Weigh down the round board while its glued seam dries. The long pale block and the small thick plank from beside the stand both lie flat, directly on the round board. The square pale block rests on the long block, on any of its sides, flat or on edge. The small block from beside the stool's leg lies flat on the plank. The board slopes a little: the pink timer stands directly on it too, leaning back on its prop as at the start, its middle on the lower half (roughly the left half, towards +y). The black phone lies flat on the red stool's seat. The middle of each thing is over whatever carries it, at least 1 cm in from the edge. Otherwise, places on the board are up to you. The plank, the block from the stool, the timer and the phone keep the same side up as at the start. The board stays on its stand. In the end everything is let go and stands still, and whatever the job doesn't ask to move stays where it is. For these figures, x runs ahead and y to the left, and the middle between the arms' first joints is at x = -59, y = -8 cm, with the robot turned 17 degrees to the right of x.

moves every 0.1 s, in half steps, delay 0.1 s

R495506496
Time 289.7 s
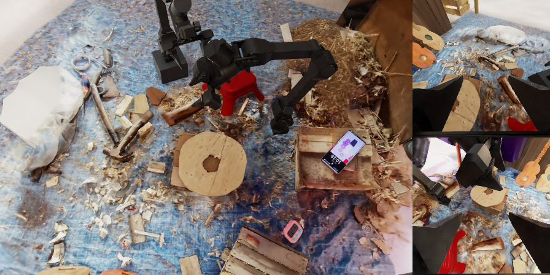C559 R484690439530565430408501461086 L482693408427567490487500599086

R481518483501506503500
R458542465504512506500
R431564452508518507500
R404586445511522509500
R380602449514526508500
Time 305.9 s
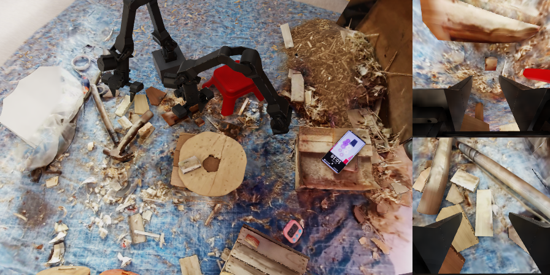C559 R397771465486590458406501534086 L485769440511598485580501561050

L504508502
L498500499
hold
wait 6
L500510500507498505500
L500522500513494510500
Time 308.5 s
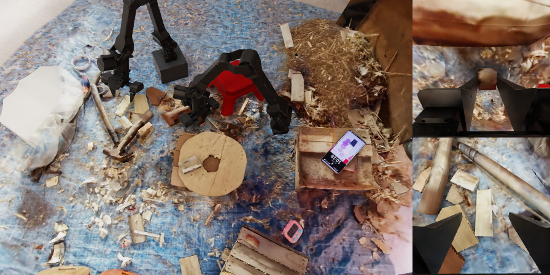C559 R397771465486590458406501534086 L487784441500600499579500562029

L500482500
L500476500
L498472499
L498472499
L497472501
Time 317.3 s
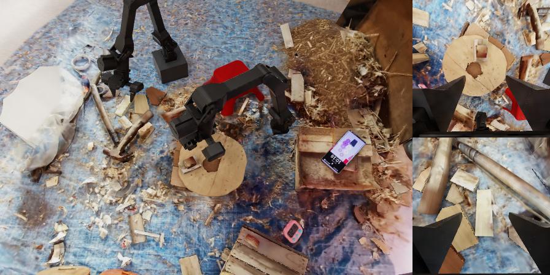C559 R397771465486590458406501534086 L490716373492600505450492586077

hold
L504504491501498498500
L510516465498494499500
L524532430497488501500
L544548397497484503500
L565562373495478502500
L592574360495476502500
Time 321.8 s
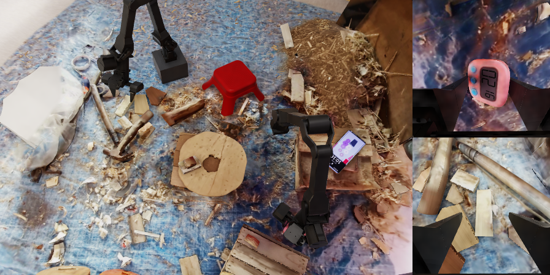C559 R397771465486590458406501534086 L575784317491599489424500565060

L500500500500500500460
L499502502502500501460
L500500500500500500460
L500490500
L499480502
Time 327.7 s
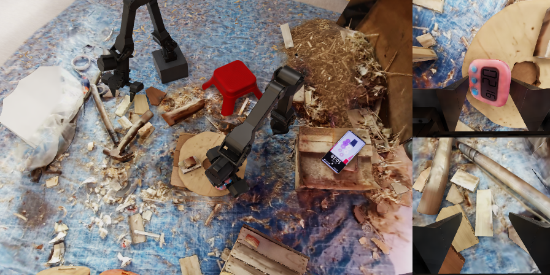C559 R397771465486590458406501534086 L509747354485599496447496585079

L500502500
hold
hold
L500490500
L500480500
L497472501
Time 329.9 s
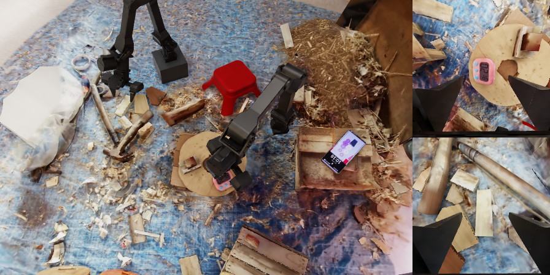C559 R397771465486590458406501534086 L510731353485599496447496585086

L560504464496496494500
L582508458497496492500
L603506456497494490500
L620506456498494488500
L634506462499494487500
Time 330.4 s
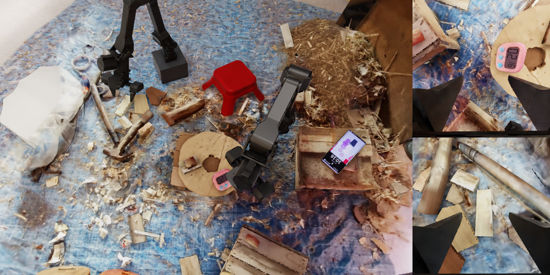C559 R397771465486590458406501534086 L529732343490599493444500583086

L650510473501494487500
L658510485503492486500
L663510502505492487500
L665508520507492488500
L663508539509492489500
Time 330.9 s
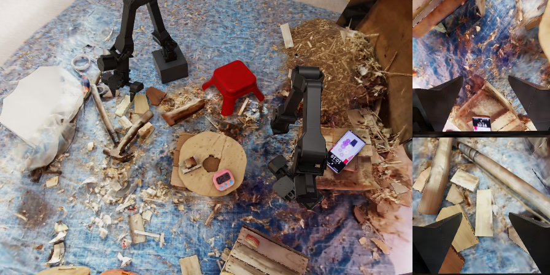C559 R397771465486590458406501534086 L568734339501600495439505579086

L655508555511494489500
L645508568512494492500
L632508580513494495500
L617506589515492495500
L600506593514494497500
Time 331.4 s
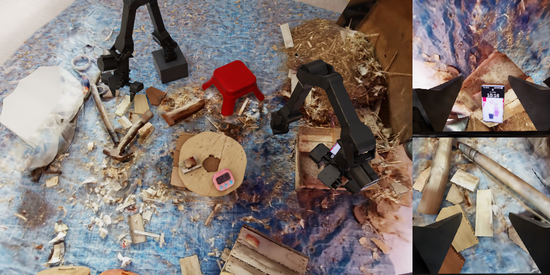C559 R397771465486590458406501534086 L605736355507600505434501575086

L583506592513494499500
L567506590512496503500
L552504584510496502500
L539504574509496504500
L528504559507498503500
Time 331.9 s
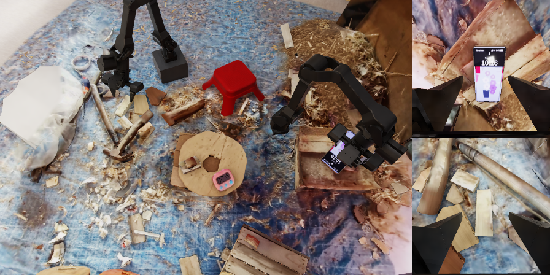C559 R397771465486590458406501534086 L624737379506599516431492572086

L519502543506498502500
L511502526
L503500510
hold
hold
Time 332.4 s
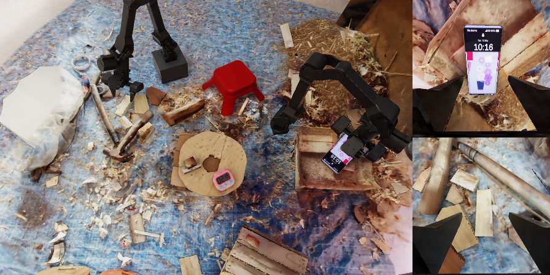C559 R397771465486590458406501534086 L626737385504598518430490571086

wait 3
L500512500
L499522502502500496500
L499528502503502497500
L500528500503502497500
L500528500503502497500
L500526500
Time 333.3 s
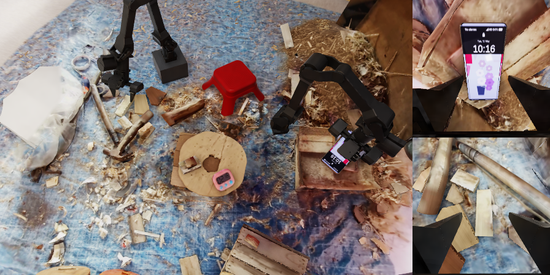C559 R397771465486590458406501534086 L626743385507598520431490571086

L499518502
L500516500
L500518500
L500518500
L502516501
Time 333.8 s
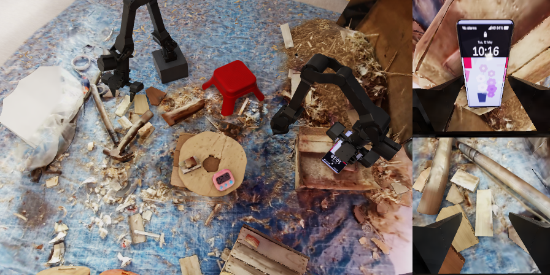C559 R397771465486590458406501534086 L626748385507598521431490572086

L500514500
L500508500501500498460
L499502502503500499460
L499502502502500501460
L500500500500500500460
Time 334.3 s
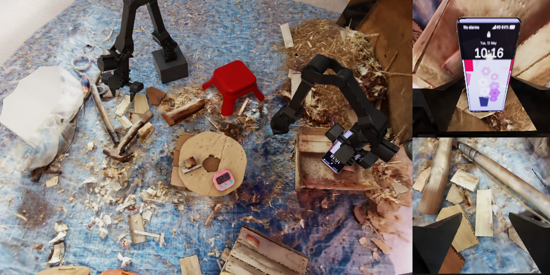C559 R397771465486590458406501534086 L626749385508597521431491572078

L499502502500500500460
L500494500
L498486499
L501478498
L502476501
L502476501
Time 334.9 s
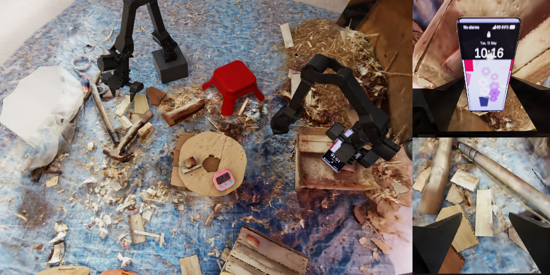C559 R397771465486590458406501534086 L626746385508597521431490572078

L502476501
L501486498
L501494498
hold
hold
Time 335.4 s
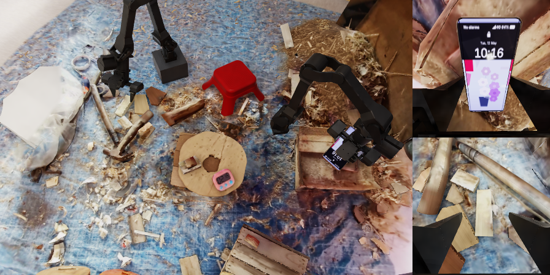C559 R397771465486590458406501534086 L626743385508597521431490572078

hold
L500498496
L495496487500506500490
L487494473500516500490
L475494460499524502490
L466492447499532502490
L457488437499538502490
L446486430498544504490
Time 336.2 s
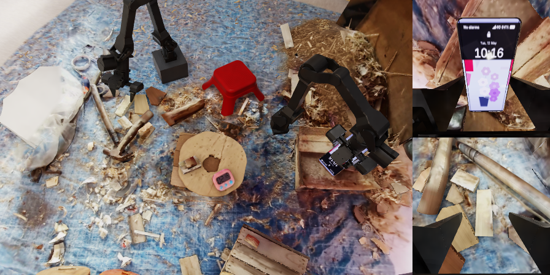C559 R397771465486590458406501534086 L620741376511598518445491583078

L435484428498548504490
L417484427498552504490
L405482426498556504490
L395482435500560504490
L385480442500562504490
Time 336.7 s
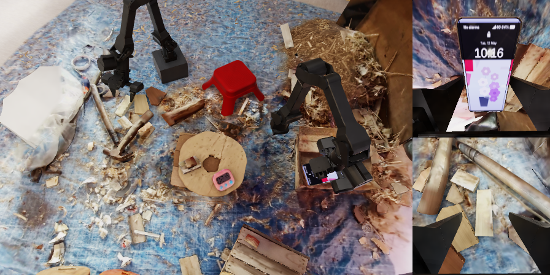C559 R397771465486590458406501534086 L601737358515598511487490599078

L375480453500564504490
L367480465501566503490
L362478478501566503490
L361480491500564504490
L364480505500562504490
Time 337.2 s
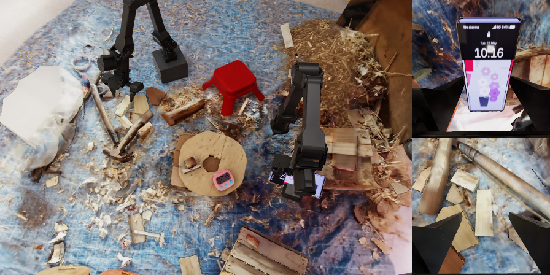C559 R397771465486590458406501534086 L569732348516599503543490590078

L369480520500562504490
L375480531503560503490
L386482540503556503490
L397484544501550503490
L409486547501546503490
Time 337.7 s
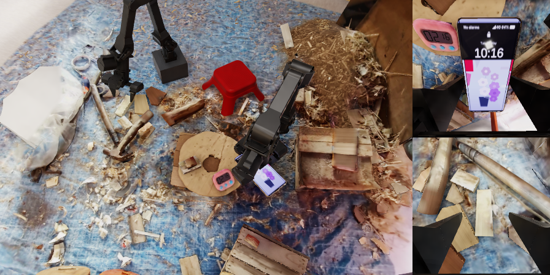C559 R397771465486590458406501534086 L538728355513599497582491557078

L423486546502540501490
L439488544502534501490
L453492537502528501490
L467496528502520501490
L480496518500512500490
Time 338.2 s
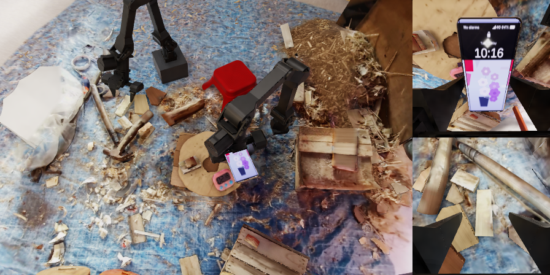C559 R397771465486590458406501534086 L521725366510599495596492528078

L493498506
hold
hold
hold
hold
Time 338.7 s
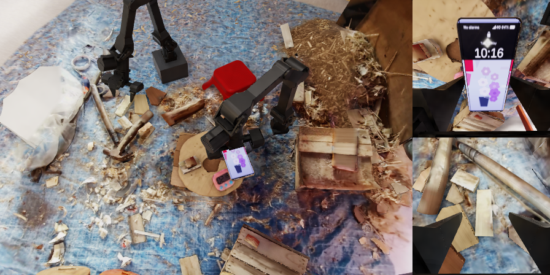C559 R397771465486590458406501534086 L520725367510599495596491526078

L497500503500502500490
L487502510500508500490
L473506524500516500490
L461508536502524501490
L451512551502532501490
L446514564501538503490
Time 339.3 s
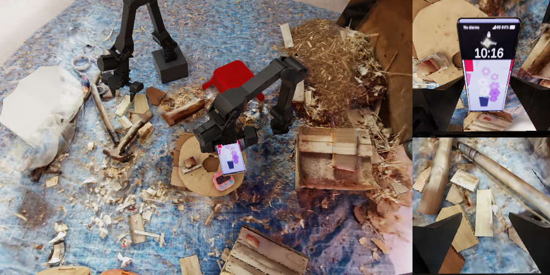C559 R397771465486590458406501534086 L513726373509599494599491510078

L440518579503544503490
L438518593504548502490
L443520608504552500490
L448522621504556502490
L457524631504560502490
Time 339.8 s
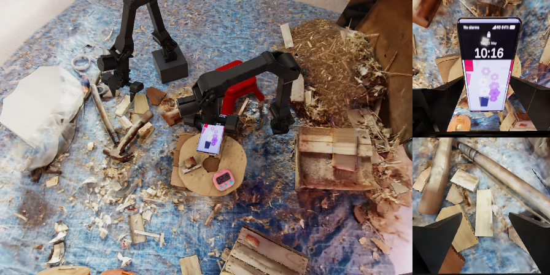C559 R397771465486590458406501534086 L499730394505600493596493472078

L466524642504562502490
L482524650503564499490
L496524656503566499490
L512524654504566500490
L528524652504564500490
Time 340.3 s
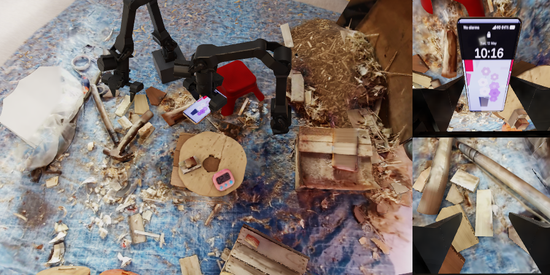C559 R397771465486590458406501534086 L494736431501600494566495425078

L541524647504564500490
L555524639503562499490
L562522627503558499490
L570520613503554499490
L575518602503552499490
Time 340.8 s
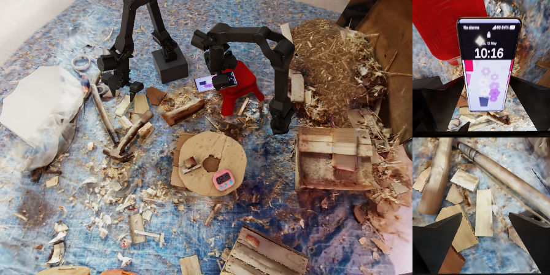C559 R397771465486590458406501534086 L506741465500600497519497402078

L576520588503548499490
L573516571503540499490
L563514556501534498490
L552510543501528498490
L539508531501520498490
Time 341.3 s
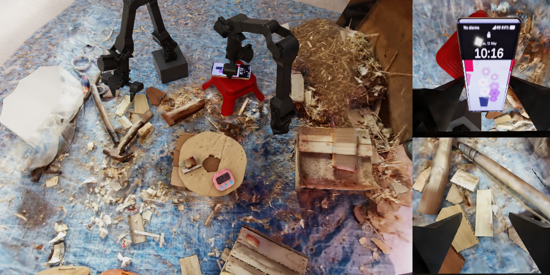C559 R397771465486590458406501534086 L523745484500600499482499402078

L524504516500512500490
L509504504
hold
hold
hold
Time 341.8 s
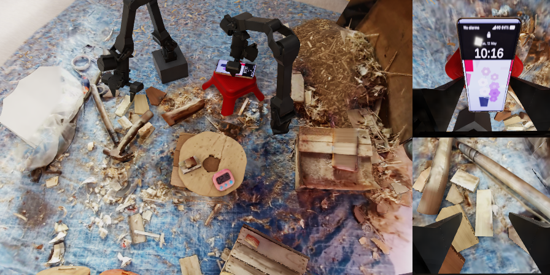C559 R397771465486590458406501534086 L527746487500600499475499403078

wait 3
L500508500
L500518500500498500490
L500524500
L500524500
L500522500
L500522500
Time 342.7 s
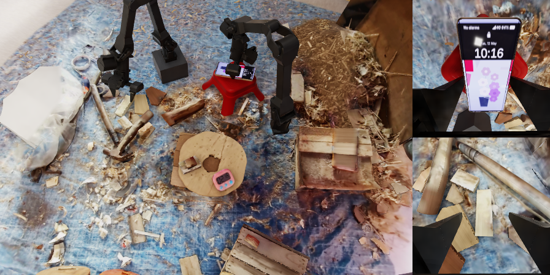C559 R397771465486590458406501534086 L527751487500600499475499403078

L500516500
L502512501
L503506499500498500514
L503504499500500500509
L500500500500500500508
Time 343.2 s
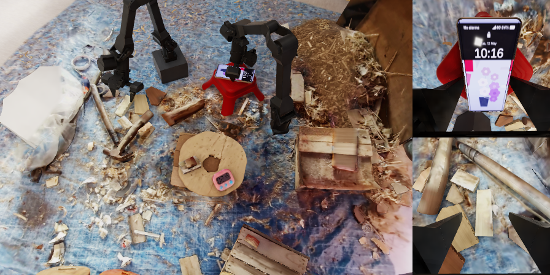C559 R397771465486590458406501534086 L527754487500600499476499403081

hold
hold
hold
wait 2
L500492500
L500482500
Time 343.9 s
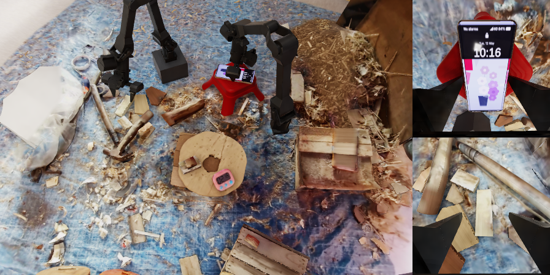C559 R397771465486590458406501534086 L527753487500600500476500403085

L500476500
L500474500
L500476500
L499474502
L500476500
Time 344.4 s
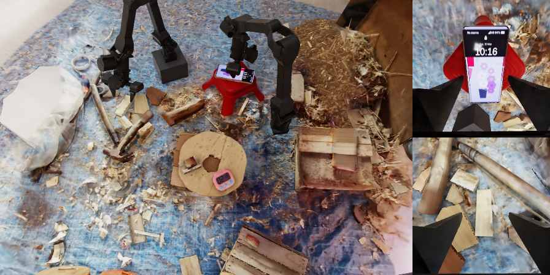C559 R397771465486590458406501534086 L527747487500600499476500403085

L500474500
L500474500
L500474500
L500476500
L500476500
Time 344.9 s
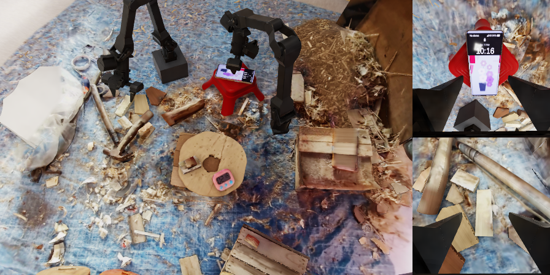C559 R397771465486590458406501534086 L527741487500600499476500403085

L500474500
L500474500
L500484500
L500494500
hold
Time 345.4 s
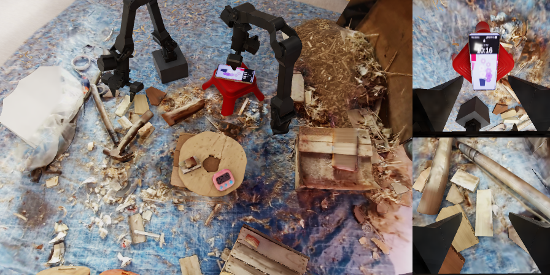C559 R397771465486590458406501534086 L527736487500600500476500403085

hold
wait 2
R501510498500500500469
R499520497499500502469
R499528497499500502483
R499530497
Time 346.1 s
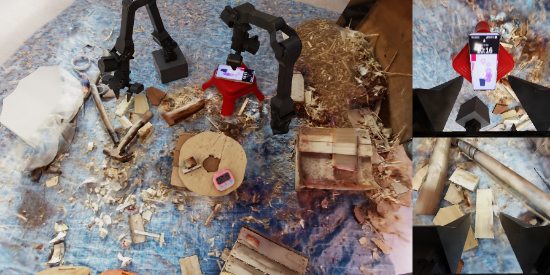C559 R397775464485589458406500534053 L527736487500600500476500403085

R501528498
R501528498
R500528500
R500528500
R500520500
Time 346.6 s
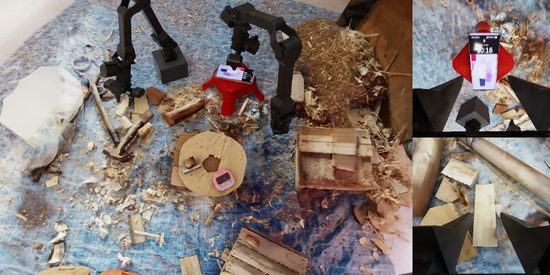C559 R397781464485589458406500534055 L527736487500600500476500403085

R501516503
R502508501501502498460
R500502500501502498460
R500500500500500500460
R499502502500500500464
